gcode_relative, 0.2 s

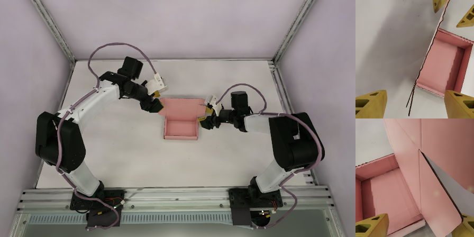R 340 -115 78, 33 83 -46, 90 -42 -11, 57. L 356 66 166, 17 -63 -76, -94 -32 5, 54. Camera -112 -3 852, 49 -1 -87, -1 -100 0

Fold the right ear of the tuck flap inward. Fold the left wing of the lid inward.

T1 G91 G1 X0.2 Y0.0 Z-0.3 A-0.1 B0.2 C0.0 S50.9
T2 G91 G1 X-0.1 Y0.4 Z0.2 A0.0 B0.0 C0.0 S42.8
